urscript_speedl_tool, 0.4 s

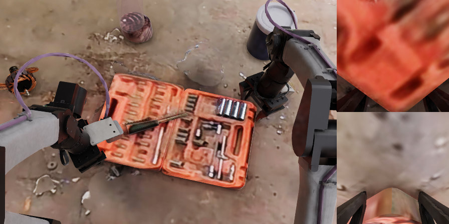R 226 777 411, -23 96 -13, 51 1 -86, 61. L -189 777 287, 17 98 11, 51 1 -86, 60. Camera 792, 0 89 46, 100 0 0

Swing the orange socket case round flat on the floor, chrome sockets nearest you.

speedl(in_tool([-0.023, 0.065, 0.002, 0.11, 0.03, 0.29]), a=5) # right
rq_move(85) # right
speedl(in_tool([0.041, -0.063, 0.005, -0.07, 0.05, 0.36]), a=5) # left
rq_move(85) # left
